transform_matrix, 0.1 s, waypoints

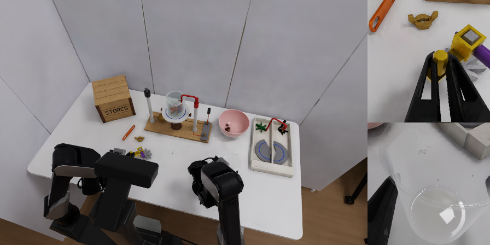R 324 -280 65, 79 -54 -30, -57 -82 -1, 73. L 279 141 69, 95 -2 -32, -1 -100 5, 12. Camera -138 -195 965, 57 14 -81, 24 -97 0
right matrix: 0.239 -0.571 0.785 0.324 -0.175 -0.821 -0.544 -0.280 0.955 -0.007 -0.296 0.065; gripper: 0.073
left matrix: 0.325 -0.006 0.946 0.279 0.045 -0.999 -0.021 0.141 0.945 0.050 -0.324 0.069; gripper: 0.012

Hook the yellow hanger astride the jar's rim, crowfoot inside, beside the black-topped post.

right matrix: 0.239 -0.574 0.783 0.323 -0.168 -0.819 -0.549 -0.281 0.956 0.000 -0.292 0.063; gripper: 0.032
left matrix: 0.325 -0.004 0.946 0.279 0.048 -0.999 -0.021 0.141 0.945 0.052 -0.324 0.069; gripper: 0.000
